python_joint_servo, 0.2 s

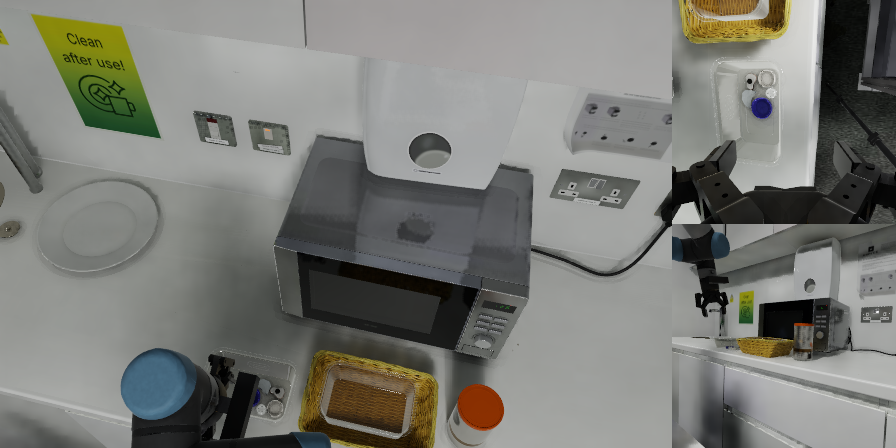R joints -162 -97 128 -133 -94 107, 381 247 167, 23 0 -97, -97 0 -23, 85. Camera 135 1 1025, 60 14 -79, 22 -97 0
arm.servo_j([-2.829, -1.689, 2.228, -2.329, -1.637, 1.874])
arm.gripper.move(0.085)

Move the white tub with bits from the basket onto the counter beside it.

arm.servo_j([-2.830, -1.692, 2.225, -2.328, -1.636, 1.874])
